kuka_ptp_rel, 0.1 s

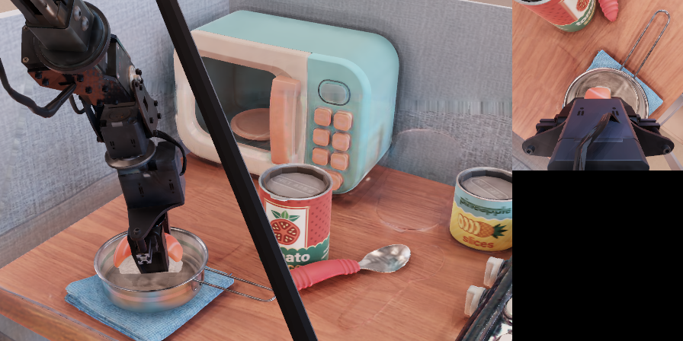R joints 24 7 35 -11 37 86, 270 103 44, 18 -3 -98, -79 -59 -13, 29. Camera -125 -269 411, 72 49 -48, 56 -83 0

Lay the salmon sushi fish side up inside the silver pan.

PTP_REL {A1 0.06, A2 0.27, A3 0.13, A4 -0.09, A5 -0.24, A6 0.27}
GRIP(0.0)
